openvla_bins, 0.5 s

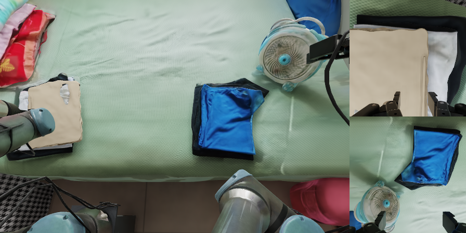R 340 -126 430, 2 -2 100, -100 -1 2, 88. L -583 6 776, -15 13 98, -97 14 -17, 47. Camera 802, -3 -44 -90

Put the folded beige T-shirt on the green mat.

128 128 128 128 128 128 255 117 133 138 128 127 129 59
